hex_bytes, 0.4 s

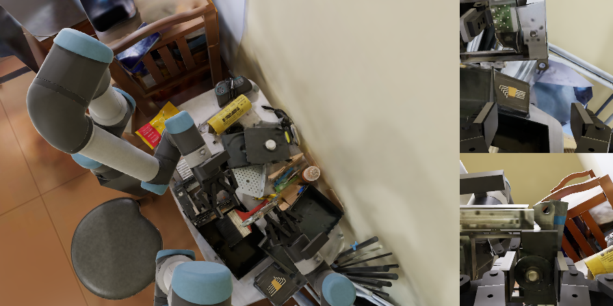R 118 1069 34, -60 0 80, 69 50 52, 28. L -6 1070 45, 48 33 -81, -70 -41 -58, 55. Camera 1318, 0 98 19, 100 0 0

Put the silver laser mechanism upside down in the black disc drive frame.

800800800800800800FFF9947C0878755A9571859C
